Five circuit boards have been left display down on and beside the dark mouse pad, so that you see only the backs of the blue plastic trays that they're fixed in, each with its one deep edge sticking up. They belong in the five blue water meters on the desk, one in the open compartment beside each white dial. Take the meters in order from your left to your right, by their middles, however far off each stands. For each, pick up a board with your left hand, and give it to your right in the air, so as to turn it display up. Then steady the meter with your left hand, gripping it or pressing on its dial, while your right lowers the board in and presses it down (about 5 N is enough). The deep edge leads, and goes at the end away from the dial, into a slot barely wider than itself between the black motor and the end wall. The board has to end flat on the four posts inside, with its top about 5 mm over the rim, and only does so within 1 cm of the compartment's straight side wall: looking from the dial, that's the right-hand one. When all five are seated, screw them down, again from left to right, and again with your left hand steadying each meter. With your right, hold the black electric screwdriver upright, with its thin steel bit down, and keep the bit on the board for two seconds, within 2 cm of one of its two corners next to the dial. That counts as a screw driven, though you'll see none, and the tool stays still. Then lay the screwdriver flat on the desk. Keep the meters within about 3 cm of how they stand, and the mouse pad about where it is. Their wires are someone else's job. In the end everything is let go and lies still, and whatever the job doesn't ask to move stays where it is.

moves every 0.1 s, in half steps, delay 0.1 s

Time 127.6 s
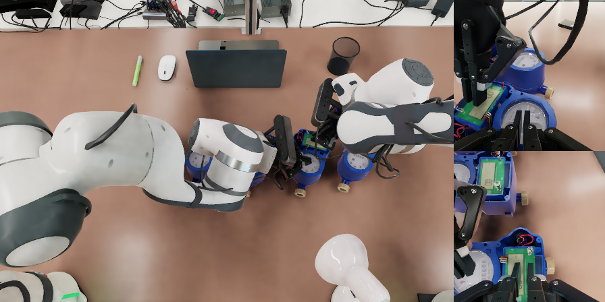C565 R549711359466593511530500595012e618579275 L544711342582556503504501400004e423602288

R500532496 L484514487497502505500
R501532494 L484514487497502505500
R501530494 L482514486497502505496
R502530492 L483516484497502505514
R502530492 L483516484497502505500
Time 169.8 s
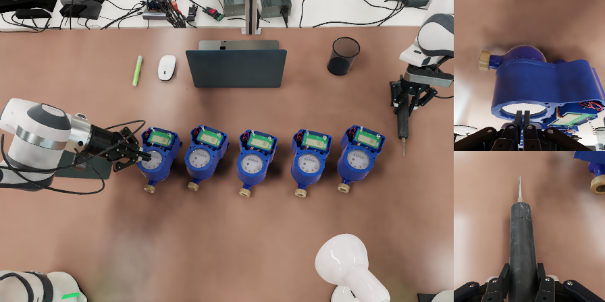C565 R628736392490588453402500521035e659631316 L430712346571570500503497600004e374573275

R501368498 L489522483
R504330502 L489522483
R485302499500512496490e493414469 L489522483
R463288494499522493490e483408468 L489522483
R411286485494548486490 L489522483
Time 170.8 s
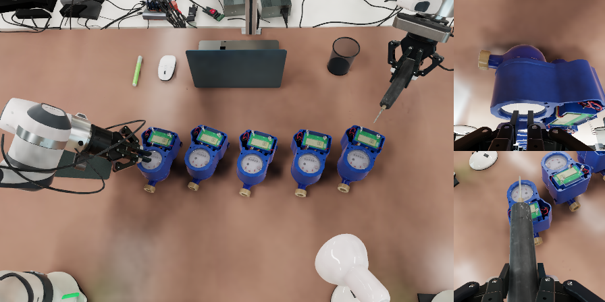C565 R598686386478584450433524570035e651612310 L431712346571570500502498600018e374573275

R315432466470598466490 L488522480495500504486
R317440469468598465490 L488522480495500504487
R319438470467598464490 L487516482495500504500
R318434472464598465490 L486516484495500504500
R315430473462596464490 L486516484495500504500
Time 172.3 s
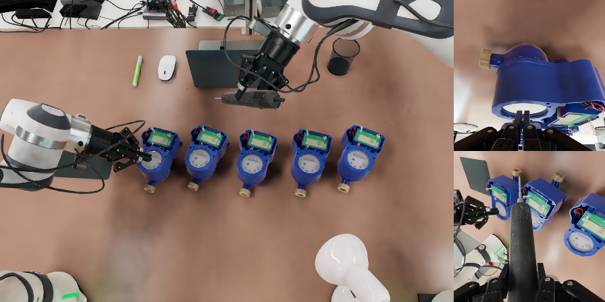C565 R492668362443566452581555481035e612607307 L431712346572569499502499600004e374573275

R293410490432582480490 L486512484497500505496
R290416491428580482490 L486512484497500505514
R290422491427576484490 L486512484497500505500
R308446496433568490490 L485510485499500506500
R326466499440558493490 L486510484497500505491
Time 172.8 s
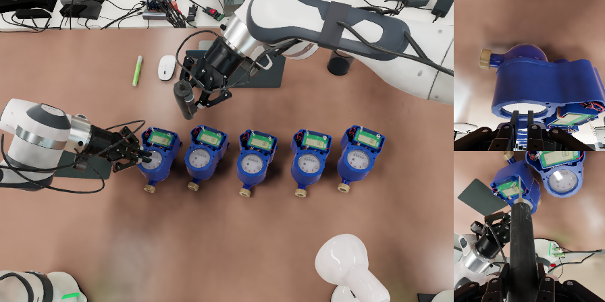C565 R458663355433559456564515424035e595615305 L431712346572569500502499600018e374573275

R375486509459540501490 L487510482497500505486
R415496516474526507490 L487510482497500505486
R449490523487516511490 L485504481499500506500
R469478524495510513490 L484504483499500506500
R475464521500506513490 L484504483499500506500
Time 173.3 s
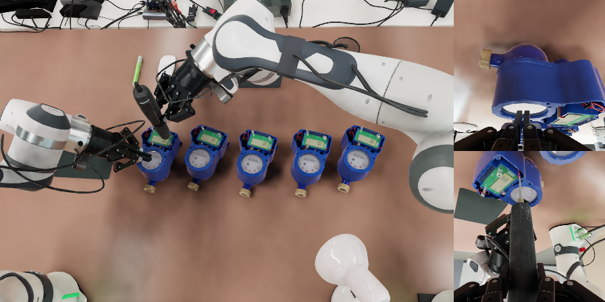C565 R444675354429555457550496413035e583628304 L431712346572569499502499600004e374573275

R476454515501504514490 L484504483499500506496
R477448510503502515490 L484504483499500506514
R477446510504502514490 L484504483499500506500
R477444508504502514490 L484504483499500506500
R477442508504502514490 L486504479499500506491
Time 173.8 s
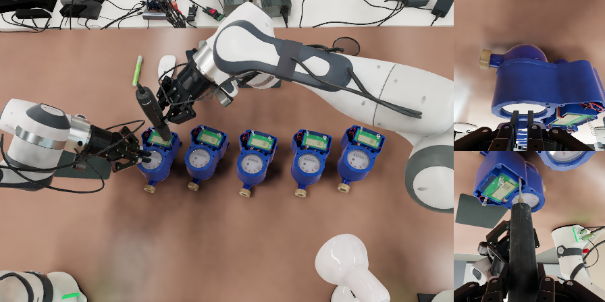C565 R444677355428555457549495413035e583630304 L430712346572569500502499600018e374573275

R477440508504502514490 L488504480497502505486
R477440508504502514490 L488504480497502505487
R477440508504502514490 L488504485499500506500
R481446506507500513490 L487504486499500506500
R485458503507500508490 L487504486499500506500
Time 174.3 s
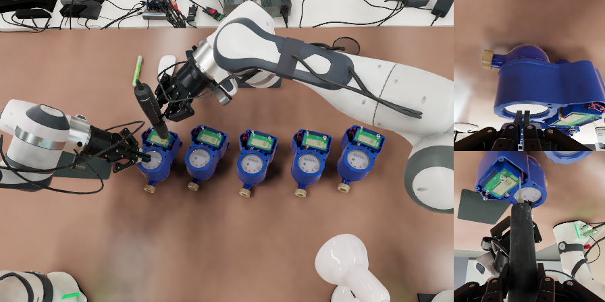C565 R442673355426552457548496412035e583630304 L430712345572569499502499600004e373573275

R490474502506498505490 L487504486499500506496
R496490500 L487504486499500506514
L487504486499500506500
R504510500 L487502486499500506500
R506508501 L488502485499500506491e493496487
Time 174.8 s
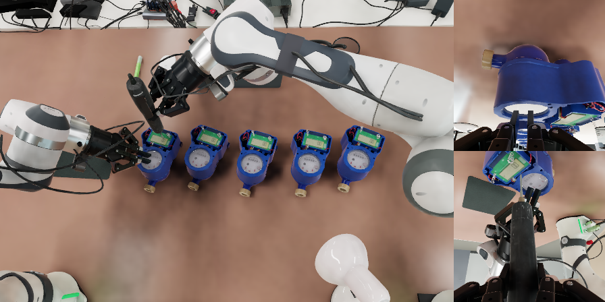C565 R441669356424551459548501412035e582629303 L430712345572569499502499600019e373573275

R504506500 L488502485499500506486
R504504497 L488502485499500506486
R502504496 L488500489499500506500
R502502496 L488500489499500506500
L488500489499500506500
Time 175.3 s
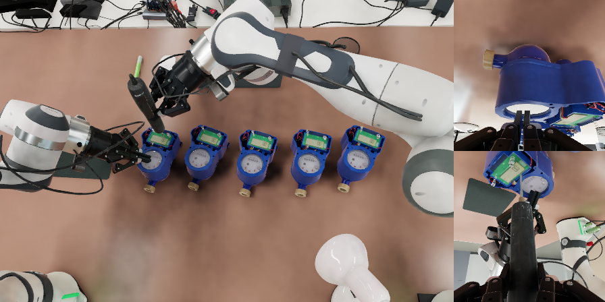C565 R441670356425551459548500412035e582629303 L430712345572569499503499600004e373573275

L488500489499500506496
L488500489499500506514
L488500489499500506500
L488500489499498506500
L491500486497498505491
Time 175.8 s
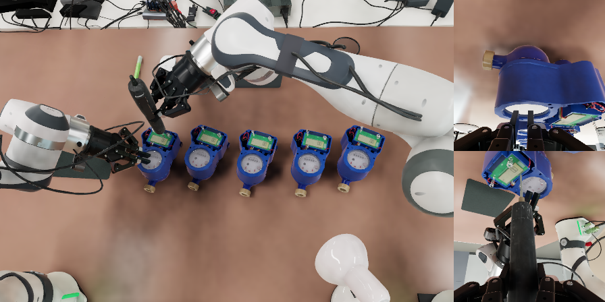C565 R441670356425551458549500413035e582629303 L430712345572570499503499600019e373573275

L492500485497500505486
L492500485497500505486
L490494485
L490494485
L491494486e496498491
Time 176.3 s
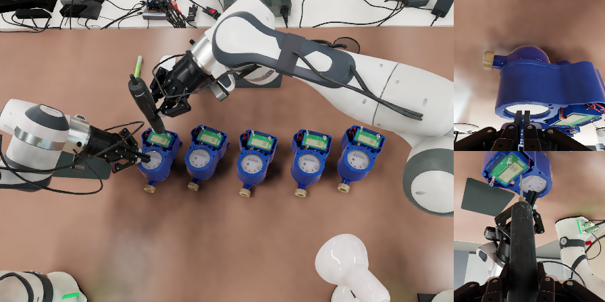C565 R441670356425551458549500413035e582629303 L430712345572570499503499600004e373573275

L491494486
L491494486
L491494486
L491494486
L491494486
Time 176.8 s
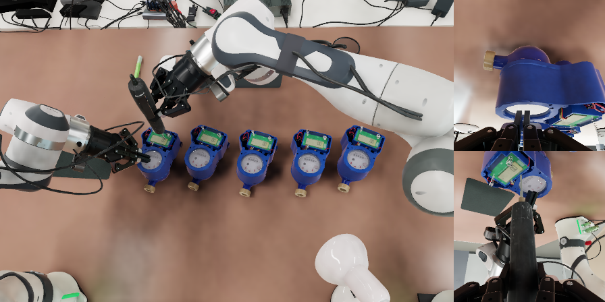C565 R441670356425551458549500413035e582630304 L430712345572570499503499600004e373573275

R500504500498502499490 L491494486
R498506499 L491494486
R498510499495500497490 L491494486
R496512500492500498490 L491494486
R496510500494502499490 L491494486
R492508503 L491494486
R492504498 L491494486
R492498498 L491494486
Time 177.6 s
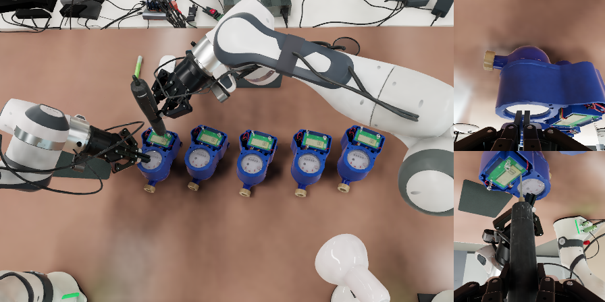C565 R442672356425550456549498413035e581632304 L430712345572570499503499600004e373573275

R492498498 L491494486
R494502499 L491494486
R494508499 L491494486
R495512502 L491494486
R495516502 L491494486
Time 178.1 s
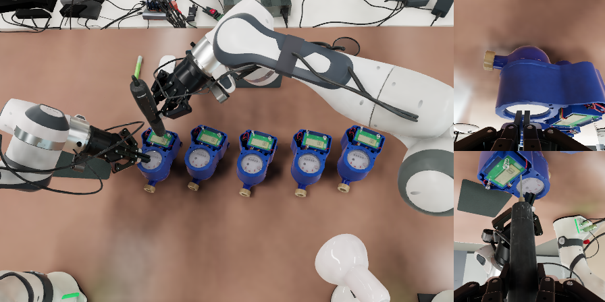C565 R441672355425549456549497413035e581632304 L430712345572570499503499600004e373573275

R495518502 L491494486
R495518502 L491494486
R496518500 L491494486
R496516500 L491494486
R496514500 L491494486
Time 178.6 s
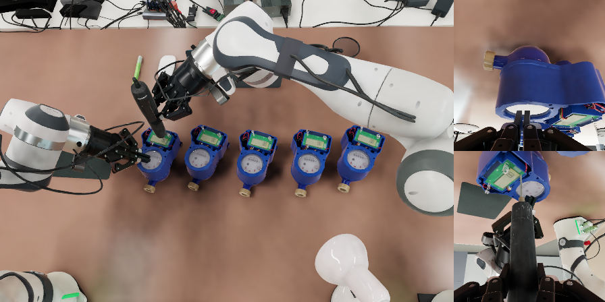C565 R441674356425549456549497413035e581633304 L430712345572570499503499600004e373573275

R496510500 L491494486
R496510500 L491494486
R496510500 L491494486
R496510500 L491494486
R496510500 L491494486
R496510500 L491494486
R497510501 L491494486
R498510499 L491494486
R502510501 L491494486
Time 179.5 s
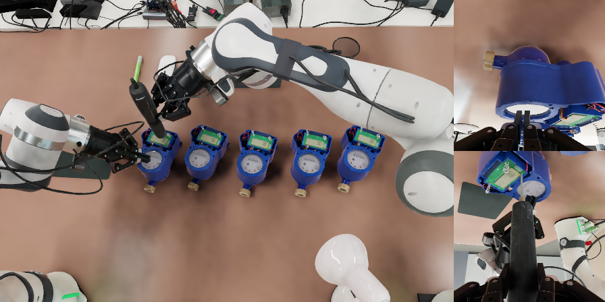C565 R440674355425549457548497412035e581633304 L430712345572570499503499600004e373573275

R504510502 L491494486
R504510500 L491494486
R504510500 L491494486
R504510500 L491494486
R506510501 L491494486
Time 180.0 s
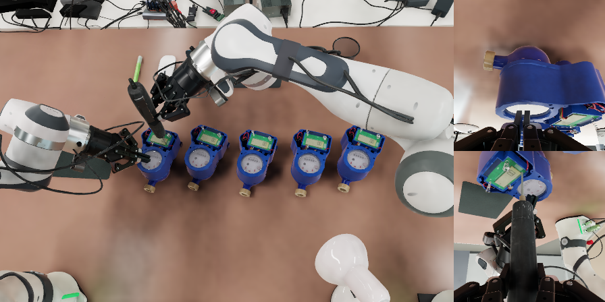C565 R440675356424549457547497412035e581633304 L430712345572570498503499600004e373573274

R506508501 L491494486
R506508501 L491494486
R507508499 L491494486
R507508499 L491494486
R507508499 L491494486
R507508499 L491494486
R507508499 L491494486
R507508499 L491494486
R507508499 L491494486
R507508499 L491494486
R507508499 L491494486
R507508499 L491494486
R507508499 L491494486
R507508499 L491494486
R507502499 L491488486
R507496499 L491480486
R507466499 L491452486
R507438499 L493424487
R522414498 L514402491
R534388495 L534384495504498497496
R578394489 L582398495505502496514
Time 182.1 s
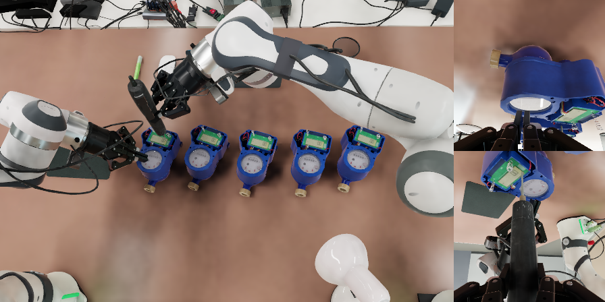C565 R441671357424550459547499412035e584629304 L430706345569572496504502600004e372572271

R622412483496496500490 L620420495505506496500
R665436478495496502490 L653452497504510497500
R691456472497494505490 L678472505502510496491
R673470462498494504490 L661500512501508498486
R640474456 L633526518499506497486
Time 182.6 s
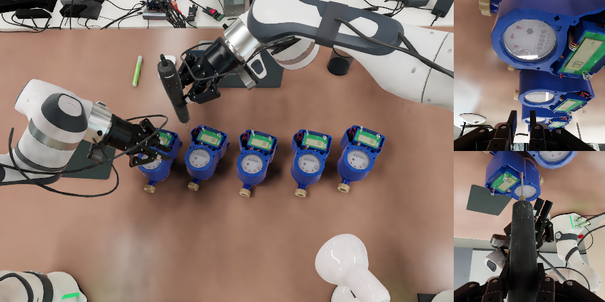C565 R466663361422547458546497411035e600612305 L454699342569572492512499599005e375572269

R581478452 L587536523
R534474452 L554532526
R502478458502494505490 L532518526
R487482468502496505490 L523504521505496496496
R485486476503496508490 L520490517505496496514
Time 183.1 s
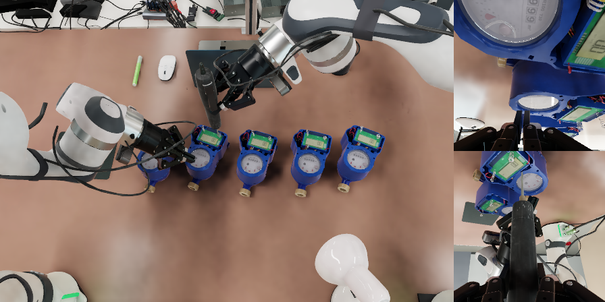C565 R478667357424549457547496412035e610602303 L462709343568573489514502599004e384575278

R486488484503496508490 L519482515505498494500
R486488488502496510490 L520478513504498493500
R485488490500496509490 L519478512504498493491
R484486492500496509490 L519480512504498493486
R483482493500496509490 L518482514504498493487
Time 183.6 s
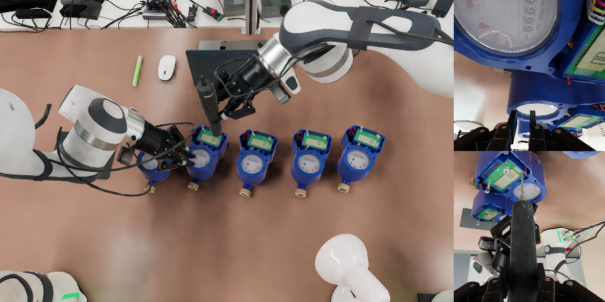C565 R479675355425550458547496412035e610602303 L462711343568573489514502599005e385576280

R482472495500496509490 L516482513503496495500
R482464495502496510490 L516482513503496495500
R480458494502496510490 L516482513504496493500
R480454494502496510490 L515484515505498494496
R480454494502496510490 L513486514505498496514
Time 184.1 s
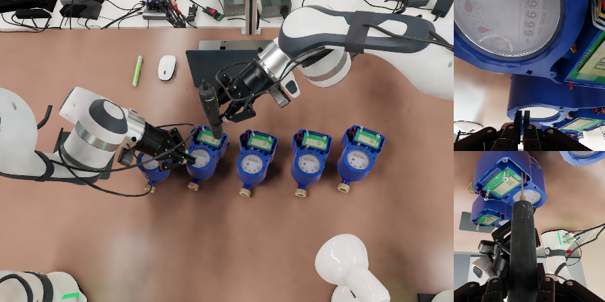C565 R479677355424550458547496412035e610603304 L462712343568572490513502599004e386577280

R480454494502496510490 L512488511
R482456495500496509490 L510492512
R488462498499498506490 L509494509502498496491
R494470499 L509494509502498496486
R497480501 L509494509502498496486
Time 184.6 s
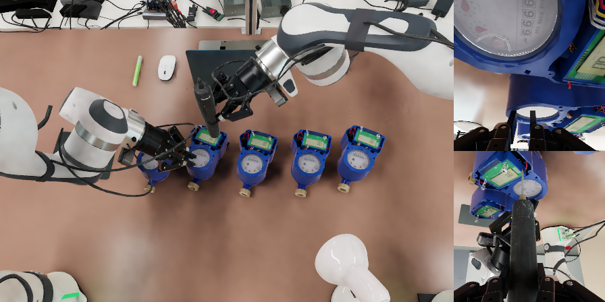C565 R476673355423548457548498412035e610603304 L463712343569572490514501599005e386577280

R502490501 L508494511
L508492511
R503504499 L508492511
R503506499 L508492511
R502506496 L508492511
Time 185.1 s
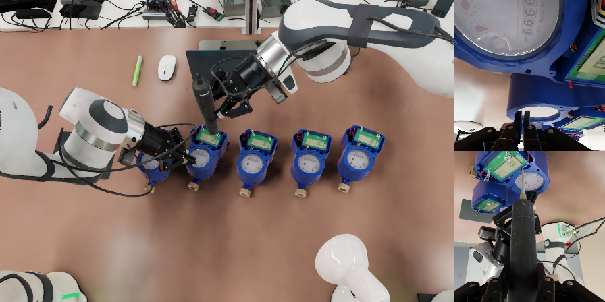C565 R476671355423547457548498412035e610603304 L463712343569572490514501599005e386577280

R502506496 L508492511
R502506496 L506492510
R501506498 L506492510
R503506499 L506492510
R503506499 L507492508
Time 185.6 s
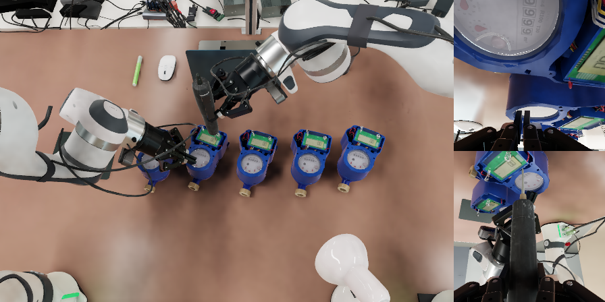C565 R476671355423547457548498412035e610603304 L463712343569572490513501599005e386577280

R503506499 L507492508
R503506499 L506492505
R503506499 L505492503
R501504498 L504494500
L503494499
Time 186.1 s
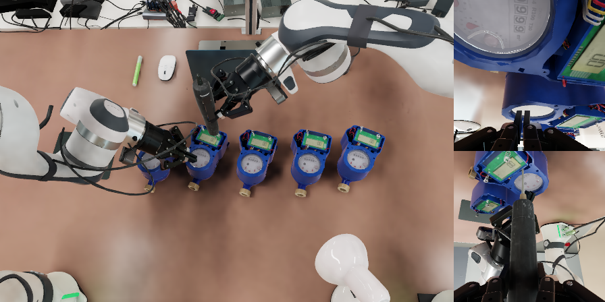C565 R476671355423547457548498412035e610603304 L463712345569571491513500599005e386577281

L501496498
L502496496
L500496496
R499500502500500504490 L500496496
R499500502500500509490 L499496497
R499500502500500509490 L499496497
R499498502500498509490 L499496497
R497498501502498510490 L499496497
R496496500502498510490 L499496497
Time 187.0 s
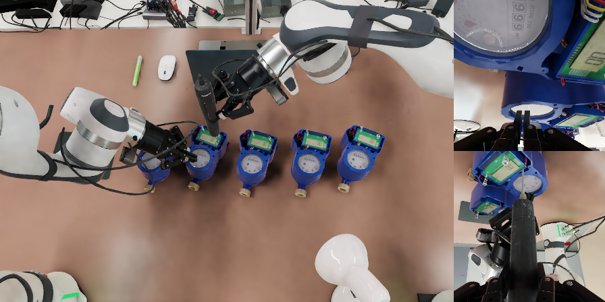C565 R477672355422545456548497412035e611604305 L463712345569571491513500599005e386577281

R496500500501498507490 L499496497
R498506499 L499496497
R498510499 L499496497
R498512499 L499496497
R499512502 L499496497
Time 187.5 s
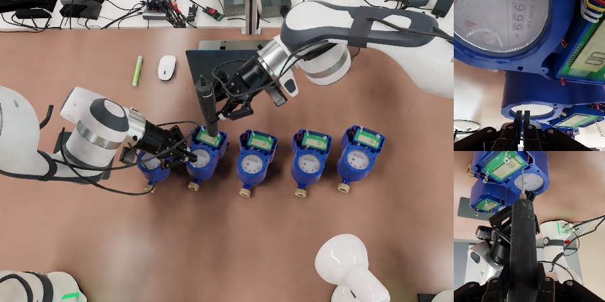C565 R477673355421543456549499413035e611605306 L463712345569571491513500599005e386577281

R499514502 L499496497
R499514502 L499496497
R499514502 L499496497
R498510504 L499498497
R499510502
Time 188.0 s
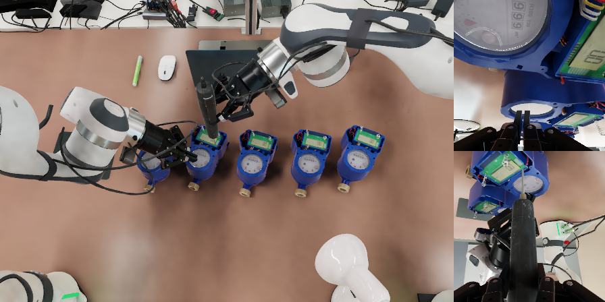C565 R477674355421543455549498413035e611606306 L464711345570571491513500599005e386577281

R499510502 L499500497
R499510502
R499510502
R499510502
R499510502
R499510502
R499510502
R499510502
R499510502
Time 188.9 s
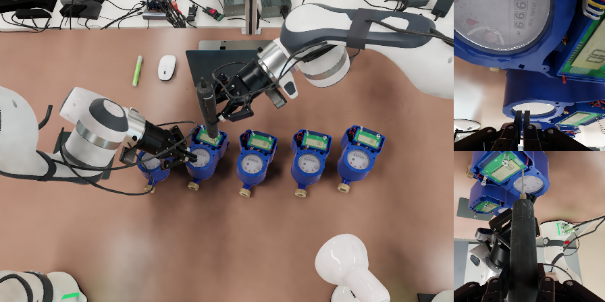C565 R477674355421543456549499413035e611606306 L463711344570571491513500599005e386577280

R498508499
R498508499
R499506497
R499504497
R499504497
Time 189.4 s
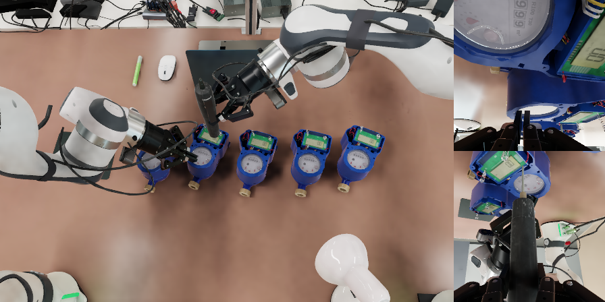C565 R476675355421543456548499412035e611606306 L464711344570571491513500599005e386577280

R499504497
R499504497
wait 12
R502502501
hold
R502498501
R502496501
R502492501
R502488501
R502482501 L498502499
R502474501 L498504499
R502470501 L498506499
R502466501 L496508498
R502466501 L496510498
R502466501499500502490 L495514497
R502466501498500504490 L495516497
R502468501496500507490 L495518497
R504468502495500509490 L492520498
R504468502495500509490 L492522498
R504470502497500510490 L492524498
R504470502497500510490 L492526498
R504470500498500508490 L492528498
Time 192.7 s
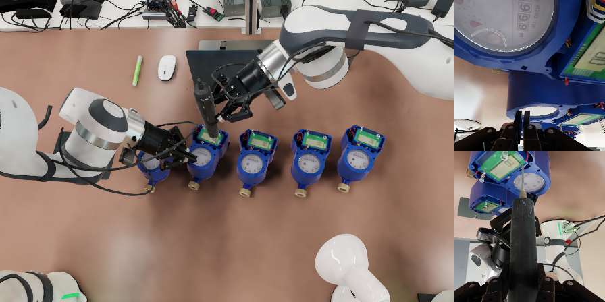C565 R476675355420541456548499412035e611606306 L463712344570571491512501599005e386577280

R504472502499500506490 L493528501
R504474505 L495526502
R501476503 L495524504
R498482499 L495524504
R496488498 L495526504
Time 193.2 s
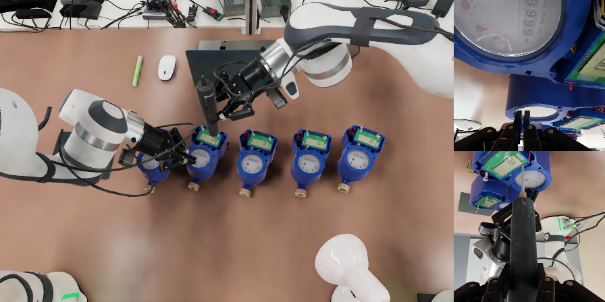C565 R477672355419538456548500412035e613606307 L463712343570571491512501599005e386577280

R498492499 L495524504
R500494500 L495524504
R499496502 L495526504
L495526504
L495526504
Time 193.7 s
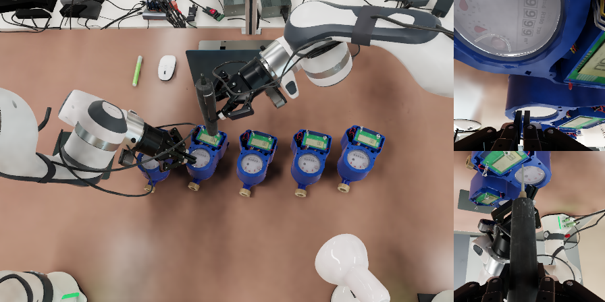C565 R476671355419538456548500412035e613605306 L463712343570571491512500599005e386577280

L495526504
L495524504
L495524504
L495526504
L495526504
L495524504
L495526504
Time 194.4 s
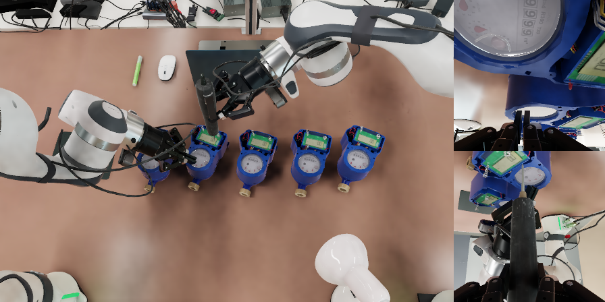C565 R477671355419539456548500412035e613605306 L463712343570571491512500599005e386577280

L495526504
L495526504
L495526504
L495526504
L495526504
L495526504
L495526504
L495526504
L495526504
L495524504
R500502500 L495524504
R500504500 L495526504
R500508500 L495526504
R500510500 L495526504
R500514500 L495526504
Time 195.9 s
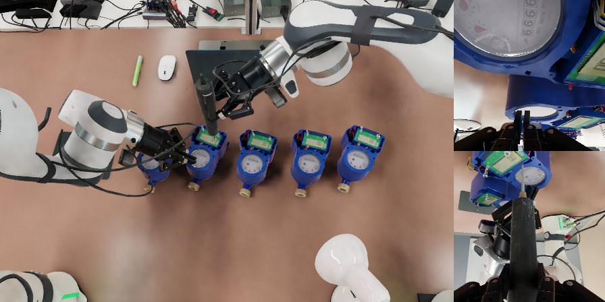C565 R476671355419539456548500412035e612605306 L463712343570571491512500599005e386577280

R500518500 L495526504
R500520500 L495526504
R498522499 L495524504
R498522499 L495526504
R496520498 L495526504
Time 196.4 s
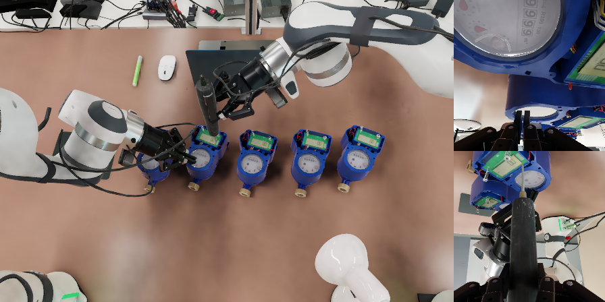C565 R477673355419539456548499412035e612605306 L463712343570571491512500599005e386577280

R496518498 L495526504
R496514498 L495526504
R498512499 L495526504
R498512499 L495524504
R498512499 L495524504
R497510501 L495526504
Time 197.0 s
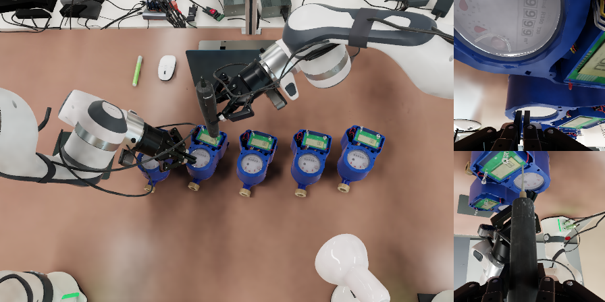C565 R477674355420539455548498412035e612606307 L463712343570571491512500599005e386577280

R497508501 L495526504
R497508501 L495526504
R497508501 L496526503
R499508502 L496526503
R499508502 L496526503
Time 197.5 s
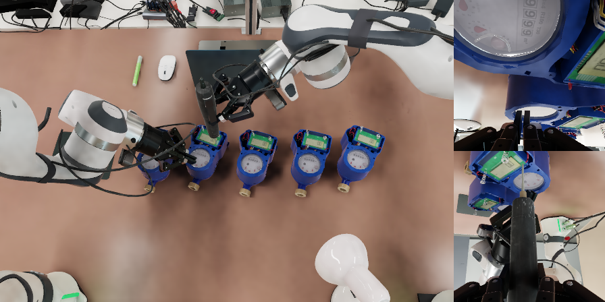C565 R476674354419539455548499413035e612606307 L463712343570571491512500599005e386577280

R500508504 L496526503
R502508505 L496526503
R502508505 L496526503
R503508504 L496526503
R503508504 L496526503
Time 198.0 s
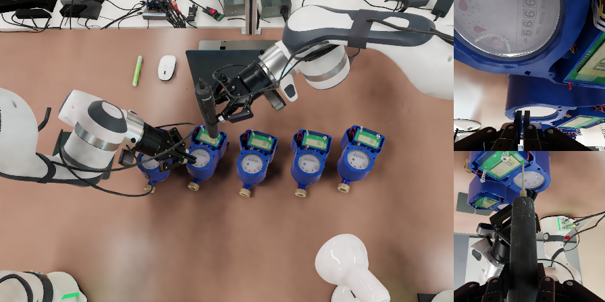C565 R476674354419538455548499412035e612606307 L463712343570571491512500599005e385576280

R503508504 L496526503
R503508504 L496526503
R503508504 L496526503
R503508504 L496526503
R503508504 L496526503
R503508504 L496526503
R503508504 L496526503
R503508504 L496526503
R503508504 L496526503
R503508504 L496526503
R503508504 L496526503
R503508504 L496526503
R503508504 L496526503
R503508504 L496526503
R503500504 L496518503
R503494504 L496512503
R503466504 L496484503
R503436504 L496456503
R517412502500498500490 L513434500
R534390495500492500490 L530412500
R583400485498482499490 L578420494503496499496
R626420476495474497490 L621440485503494499514
R667446470496468495490 L662468479502494501500
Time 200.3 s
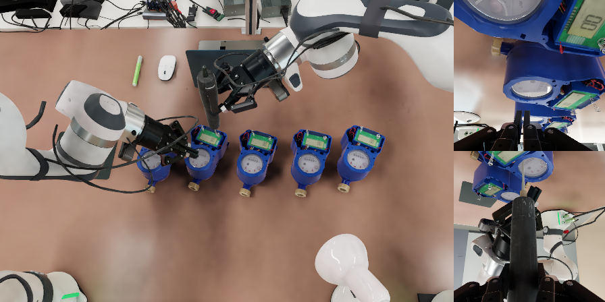C565 R482663356420535452552503415035e617604306 L469702344570571492511500599001e385575276

R693470464497464496490 L689490480502492501500
R676484462497466496490 L680518488500492500491
R650488459497470494490 L660544501499492502486
R596494460497480492490 L613562512499492502486
R554496461500486491490 L575566521499494502500
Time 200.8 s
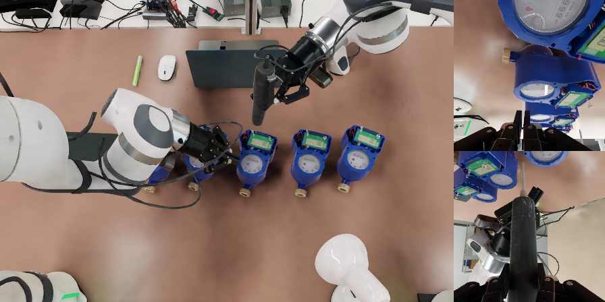C565 R509661355427532439565504424035e627601306 L495701338570571495508499600005e393578277

R527506462501490489490 L544554523
R520514463501490489490 L530538520
R519520469499492488490 L523522517
R517526475499494488490 L518512514
R516532482499496488490 L516508513
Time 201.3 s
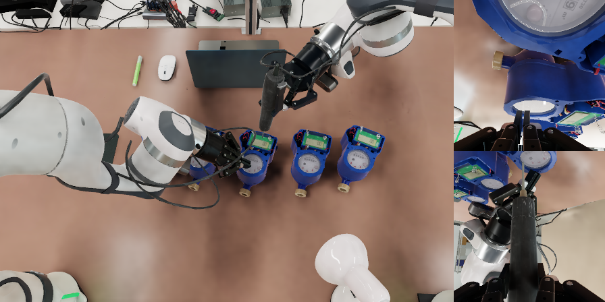C565 R512665353430532437568504427035e629601306 L501711339569572495506501600004e401583283

R515536485500496491490 L515508510
R512532486500496491490 L512510511
R510528485499494493490 L512510511
R510516485498494490490 L512512511
R511506488498496490490 L511512510
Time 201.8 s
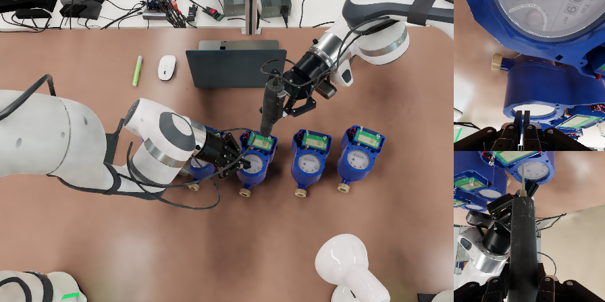C565 R513672352430532437568504427035e629603307 L501712339569572495506501600004e402584284

R511498488500496491490 L511512510
R513494489500496491490 L511512510
R511492488500496491490 L511514510
R511492488500496491490 L509518509
R511492488500496491490 L507520508
